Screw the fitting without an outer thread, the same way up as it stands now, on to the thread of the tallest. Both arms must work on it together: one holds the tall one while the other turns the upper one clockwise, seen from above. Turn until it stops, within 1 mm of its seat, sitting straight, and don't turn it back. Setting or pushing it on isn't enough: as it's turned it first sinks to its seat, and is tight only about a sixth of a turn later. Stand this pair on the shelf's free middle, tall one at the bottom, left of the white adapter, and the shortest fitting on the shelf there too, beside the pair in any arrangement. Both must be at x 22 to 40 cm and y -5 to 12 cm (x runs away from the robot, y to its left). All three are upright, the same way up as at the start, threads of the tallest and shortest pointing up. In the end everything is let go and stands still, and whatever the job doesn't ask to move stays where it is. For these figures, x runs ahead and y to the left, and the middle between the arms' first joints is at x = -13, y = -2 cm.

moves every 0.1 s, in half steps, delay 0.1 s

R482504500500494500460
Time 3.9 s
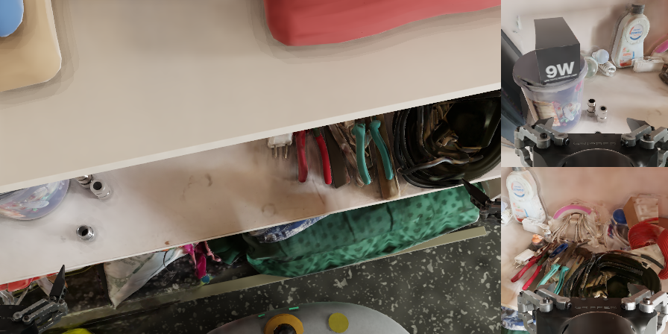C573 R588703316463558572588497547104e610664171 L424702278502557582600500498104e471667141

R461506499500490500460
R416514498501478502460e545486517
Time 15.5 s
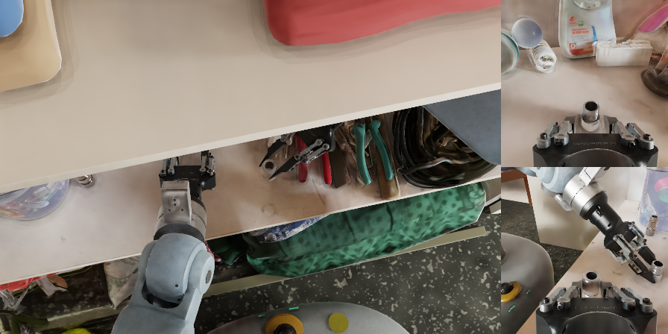C573 R507736319431549447440500580026e610671289 L475748338498558582600500502040e451697189

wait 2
L499490485
L501478469
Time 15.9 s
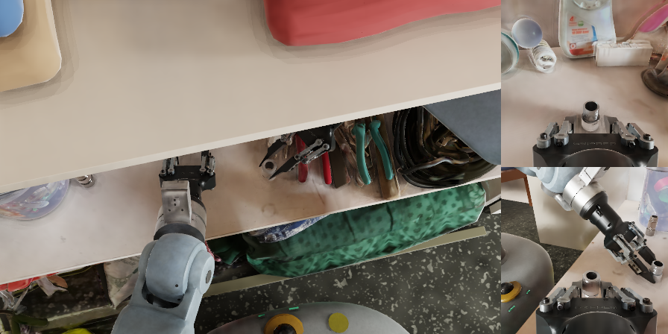C573 R507736319431549447440500580026e610671289 L475748337498558582600500502041e451697189

L478462437502494500500
L457450415502488500500e475462416
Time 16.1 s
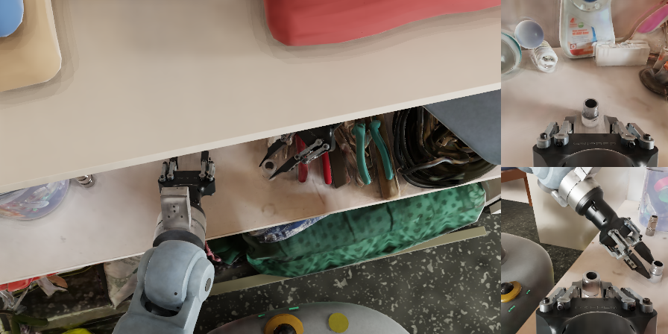C573 R507736319431549447440500580026e610671289 L475746335498558581600500502041e451696187

L416466420502476500500e485462418
L389480440504468499500
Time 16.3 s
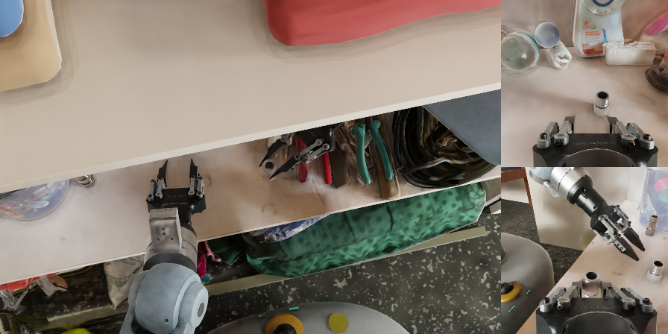C573 R507736319431549447440500580026e610671289 L470742326494558581600501507041e449692178

L373496445502464500500
L373498447501464502500
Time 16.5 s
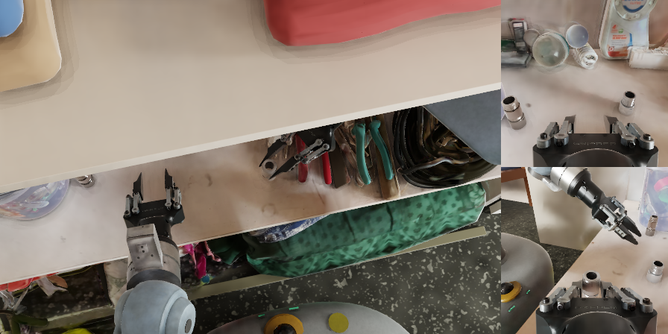C573 R507736319431549447440500580026e610671289 L456740319483556581598500521041e449689170

L395498456502468500500
L414498463502474500500
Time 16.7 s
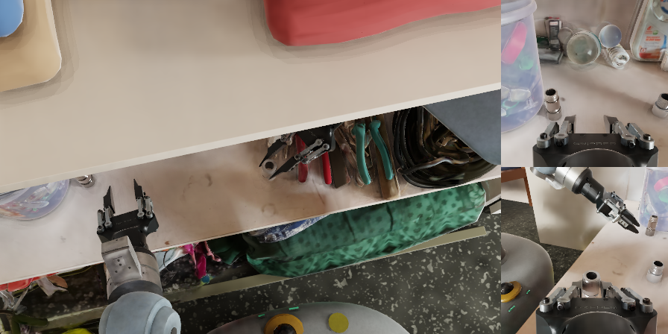C573 R507736319431549447440500580026e610671289 L444740314472556578594501533041e451687166

L444498476502484500500
L464498485502490500500
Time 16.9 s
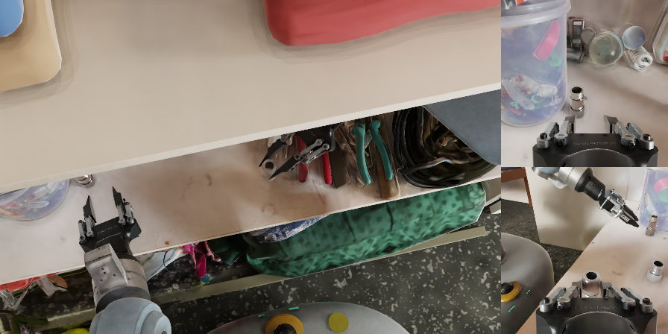C573 R507736319431549447440500580026e610671289 L436740311466555576592501540041e453686164

L485498492500494498500
L495500497
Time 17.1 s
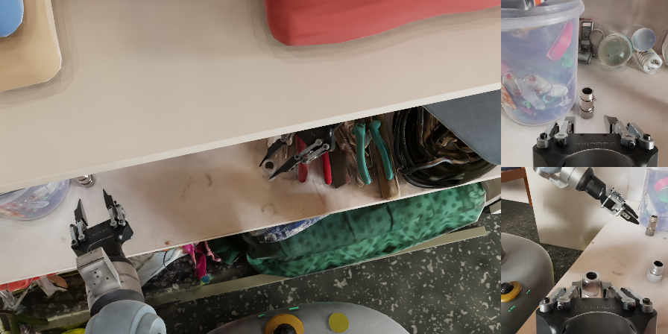C573 R507736319431549447440500580026e610671289 L433740310464555576590501543041e453686163

hold
hold
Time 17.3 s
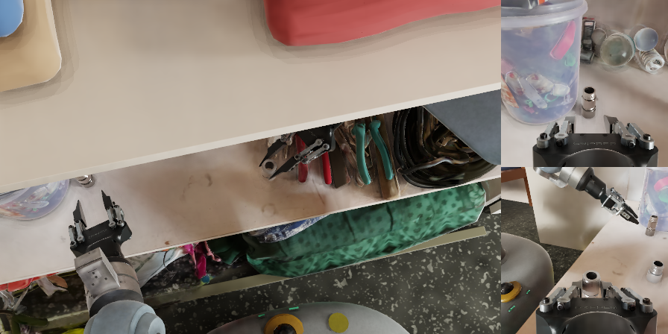C573 R507736319431549447440500580026e610671289 L433740309464555575590500543041e453686163

hold
L496506509
L491512519
L484524533
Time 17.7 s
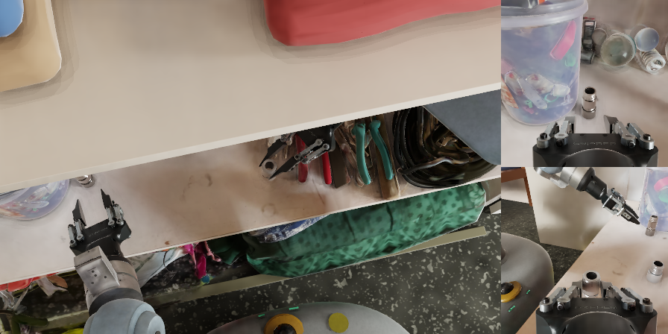C573 R507736319431549447440500580026e610671289 L433740310464555575590500544041e453687164

L479532542
L480530540
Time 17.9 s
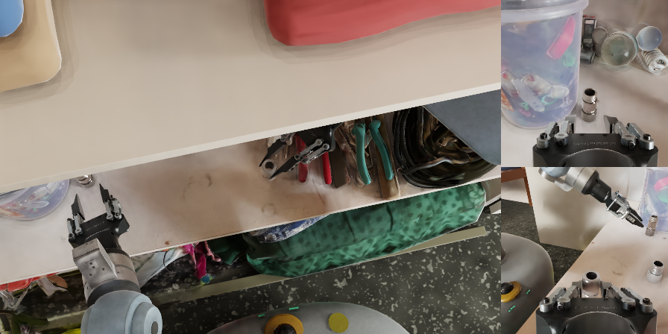C573 R507736319431549447440500580026e610671289 L431743314464555575590500543041e453688168

L483526535
L490518524
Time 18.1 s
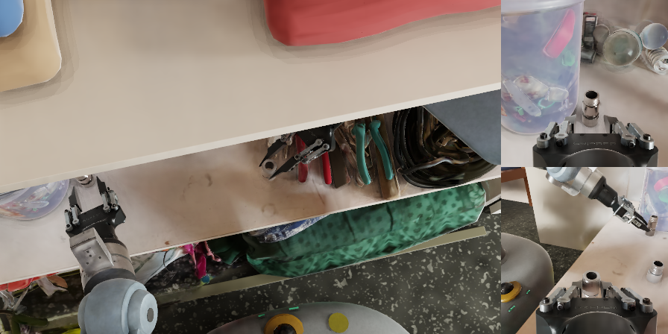C573 R507736319431549447440500580026e610671289 L429745318463555575590500544041e452690171

L496512517
L500506508502500500460e488500507
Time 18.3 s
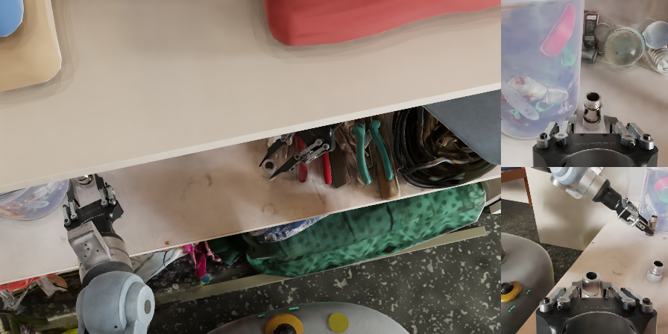C573 R507736319431549447440500580026e610671289 L427747319463555575590500544041e452691173

L503502505502500500460e487498503
L502502500500502502470
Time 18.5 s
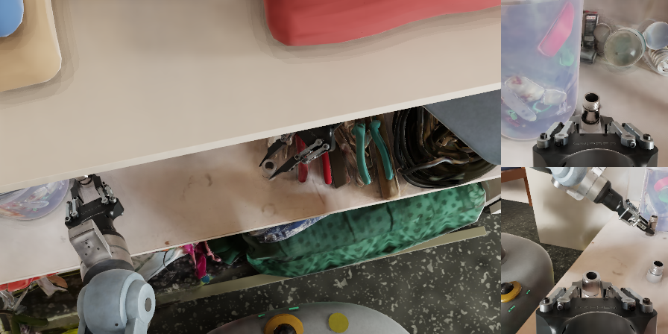C573 R507736319431549447440500580026e610671289 L427747321463555575590500544028e451691174

L502502500500502500474
L500502500500500500474
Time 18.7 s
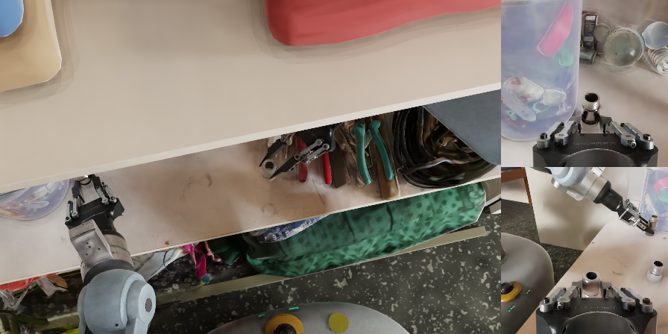C573 R507736319431549447440500580026e610671289 L428747321463554575590500544027e450691175

L500502500500500500474
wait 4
L507488489
L513476479498502500490
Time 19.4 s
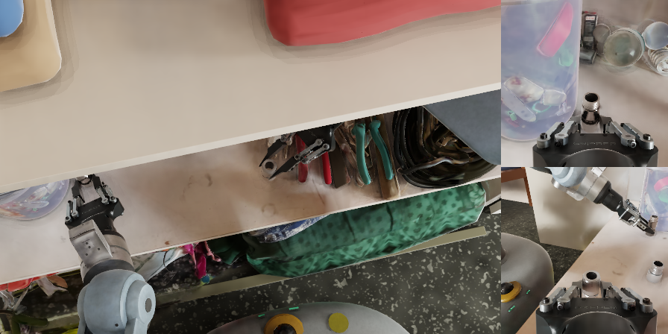C573 R507736319431549447440500580026e610671289 L428747321463554576590500544027e450691175

L540468479500518500490
L557464487502534500490
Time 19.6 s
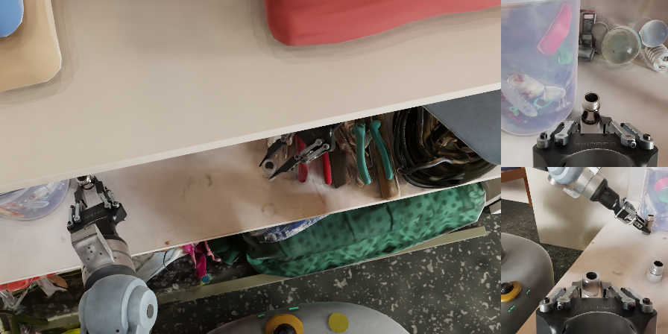C573 R507736319431549447440500580026e610671289 L429746318464556575590501543027e450690172

L567478494502542500490
L569486502502544500490
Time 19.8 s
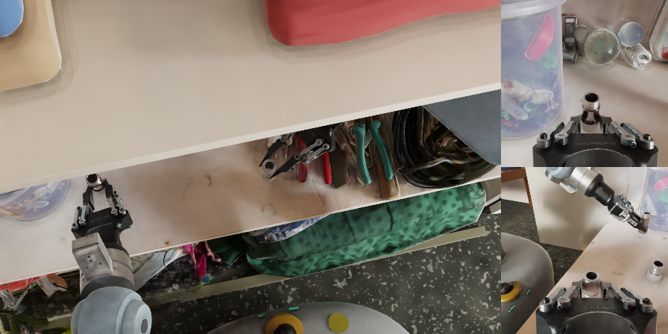C573 R507736319431549447440500580026e610671289 L435744317473555579595501532027e445687169

L569494504502544500490
L567492506502544500490
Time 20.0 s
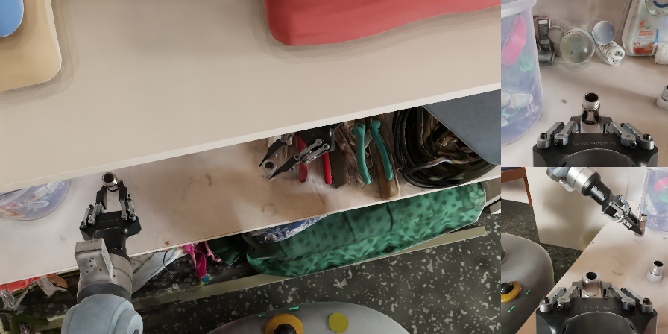C573 R507736319431549447440500580026e610671289 L444743317489555583599500513027e436682167

L567494506500544500490
L564492507502544500490
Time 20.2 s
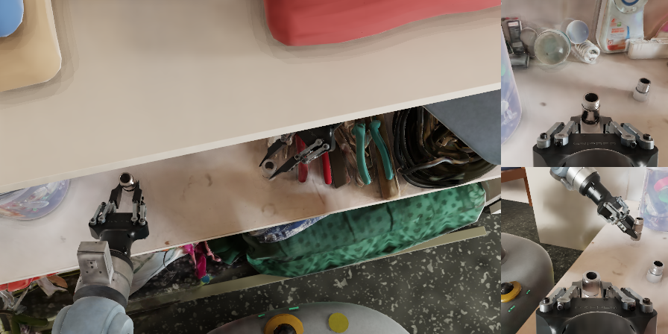C573 R507736319431549447440500580026e610671289 L451743317503555583600500497027e430679169

L566492508502546500490
L564496507501546502490
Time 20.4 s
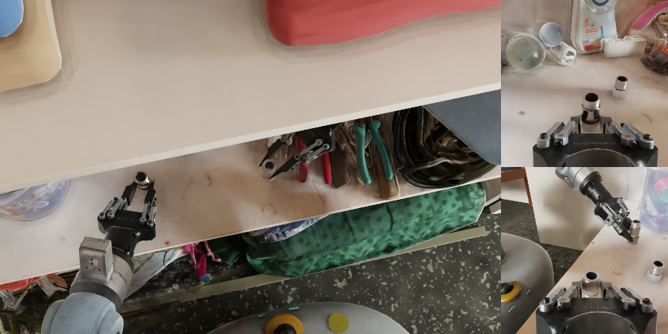C573 R507736319431549447440500580026e610671289 L456742318513555583599500485027e425677171

L564494509501544502490e465494543
L566494508502544500490e472500547
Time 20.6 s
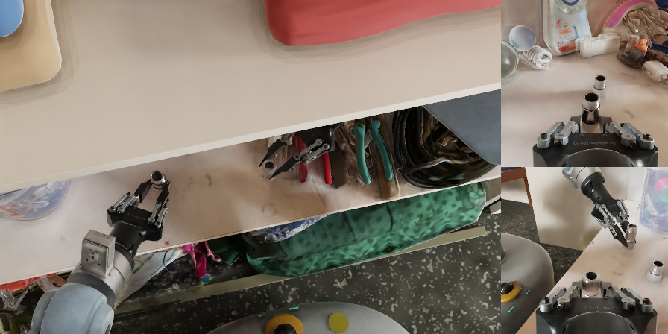C573 R507736319431549447440500580026e610671289 L465743318530555578593500464027e419675176

L566494508502544499490
L562494509502544500490
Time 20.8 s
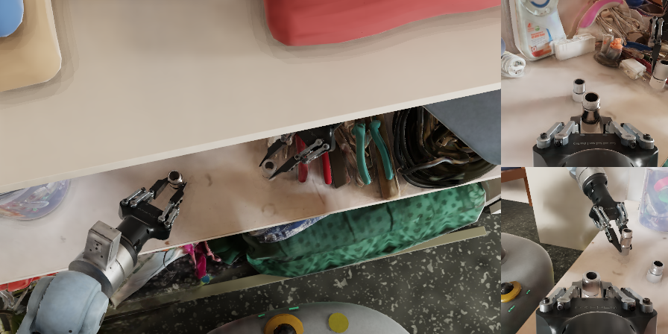C573 R507736319431549447440500580026e610671289 L472743318542555572586500450027e416675180

L562494509502542500490
L561492511502542500490
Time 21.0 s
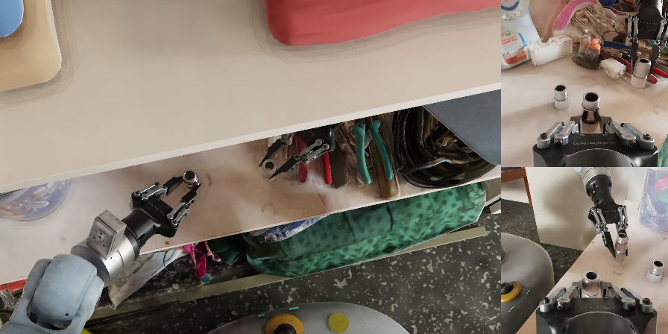C573 R507736319431549447440500580026e610671289 L479743318553555565577500437027e413675187

L555496509502538500490
L549494512502534500490
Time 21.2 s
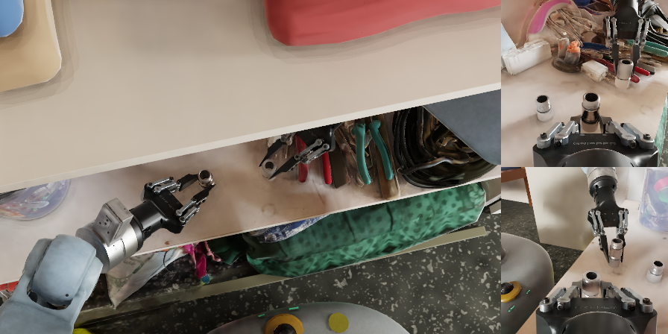C573 R507736319431549447440500580026e610671289 L485743318562555556567500426027e412676193

L539510507500526500490
L529520509502518500490
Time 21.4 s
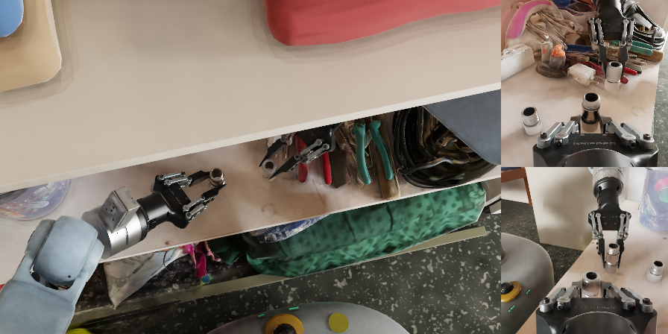C573 R507736319431549447440500580026e610671289 L489743318567555550560500420027e412677198

L516524504500508500490e516518518
L508518502e515514506
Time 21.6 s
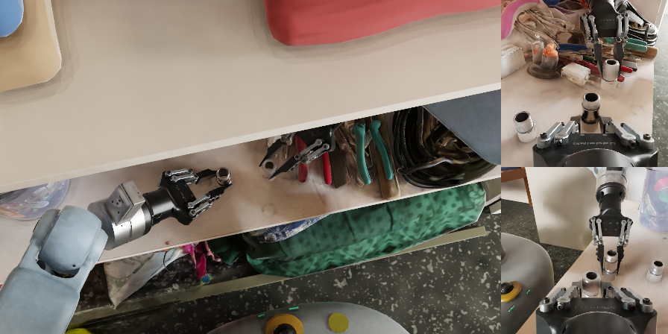C573 R507736319431549447440500580026e610671289 L492746319570555545554500416027e413679202

L503506503
hold
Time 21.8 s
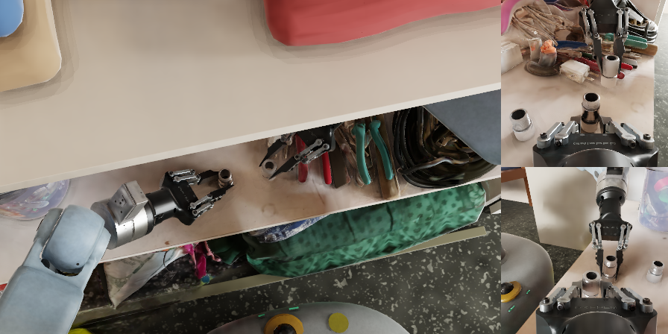C573 R507736319431549447440500580026e610671289 L492747320570555545554500416027e414680203

hold
hold
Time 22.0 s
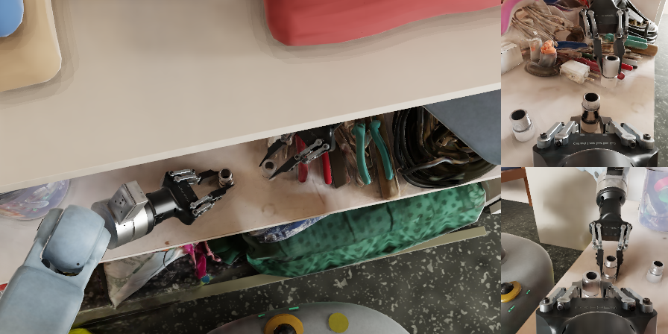C573 R507736319431549447440500580026e610671289 L492747320570555545554500416027e414680203

R494486499500496500490
R488470497500492500490
R460448494500484500490
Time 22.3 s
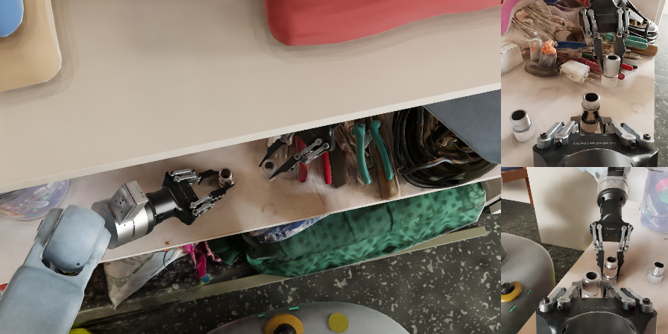C573 R507736319431549447439501579026e610671290 L492747320570555545554500416027e414680203

R436436491500476500490e448462562
R424458492502476500490e433462564
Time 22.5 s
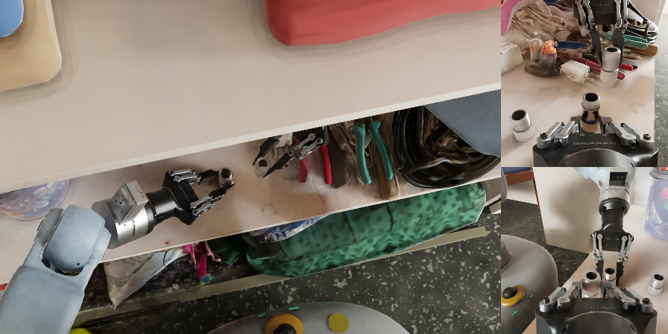C573 R502729318435549442433501575026e605669294 L492747320570555545554500416027e414680203

R435492499502480499490
R456510495500488498490
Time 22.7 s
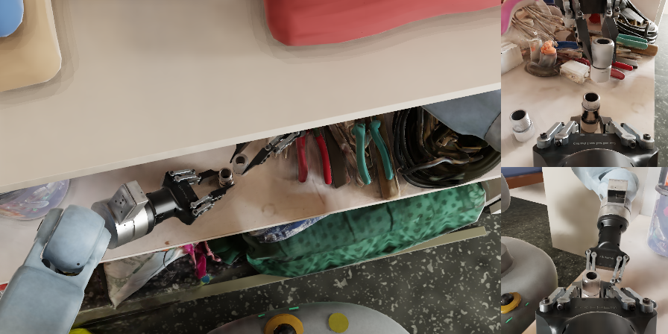C573 R494726317440549437427500569026e598665300 L492747320570555545554500416027e414680203

R473506500
R493506502e494478517
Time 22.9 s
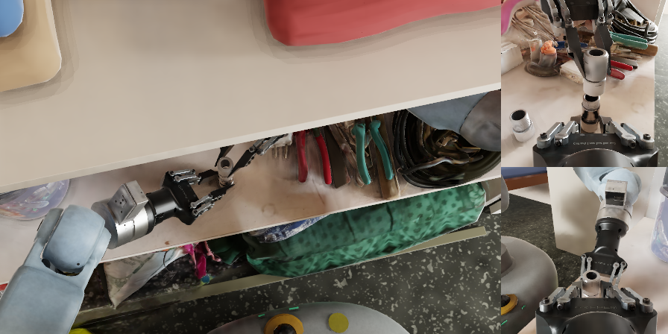C573 R489726316442549435425500566026e593665302 L492747320570555545554500416027e414680203

Re499480514
R508504502
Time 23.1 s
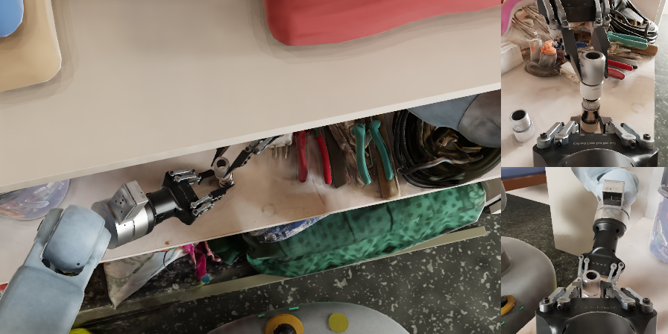C573 R488726316442549435425500566026e592664303 L492747320570555545554500416027e414680203

R505502503
R504502501
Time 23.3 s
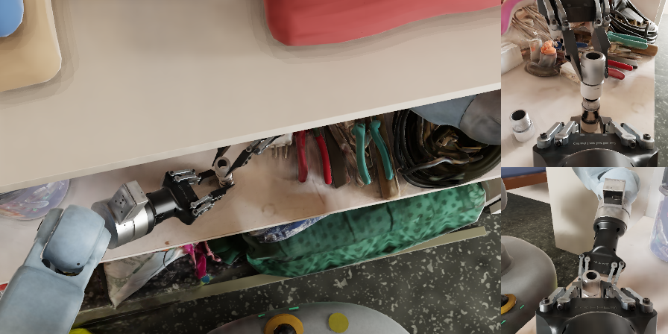C573 R488726316442549435425500566026e592663304 L492747320570555545554500416027e414680203

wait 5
R502504500
R504508501
R502512500
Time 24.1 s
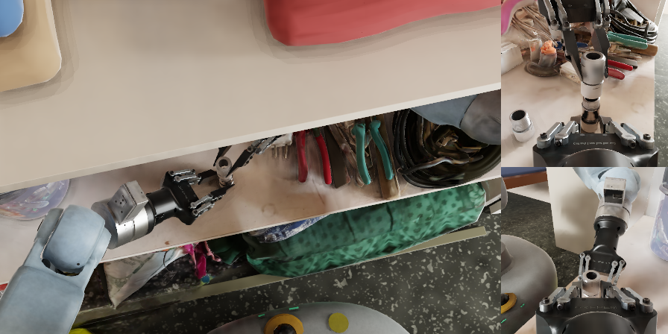C573 R489727317443550435425500566026e592663304 L492747320570555545554500416027e414680203

R500512498e496478516
R499512498e495472519
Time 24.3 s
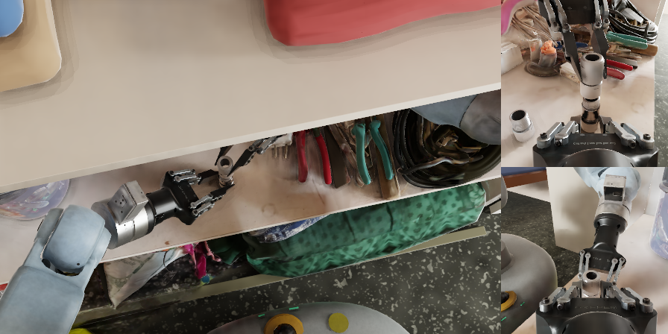C573 R489728317442549435425500566026e592662304 L492747320570555545554500416027e414680203

R505512503
R503510505
